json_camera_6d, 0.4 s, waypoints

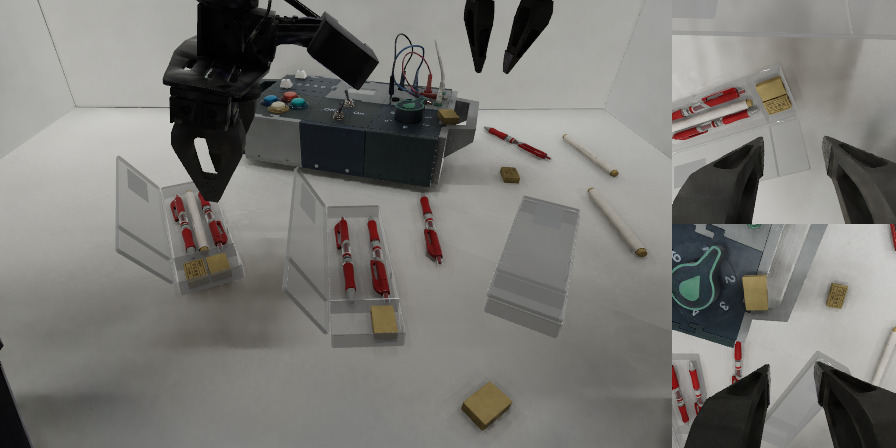R 199 -204 504, 0 81 58, 100 -3 4, 31. L -105 -50 350, -20 79 58, 3 60 -80, 40. Camera 312, 0 -81 -59
{"right": {"position": [0.199, -0.204, 0.504], "rotation": [-0.045, -0.582, 0.812, 0.999, -0.026, 0.037], "gripper": 0.031}, "left": {"position": [-0.105, -0.050, 0.350], "rotation": [0.980, 0.142, 0.141, 0.028, 0.601, -0.799], "gripper": 0.040}}

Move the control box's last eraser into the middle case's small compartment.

{"right": {"position": [0.168, -0.202, 0.547], "rotation": [-0.064, -0.583, 0.810, 0.998, -0.037, 0.052], "gripper": 0.031}, "left": {"position": [-0.162, -0.069, 0.356], "rotation": [0.994, 0.055, 0.093, 0.043, 0.593, -0.804], "gripper": 0.039}}
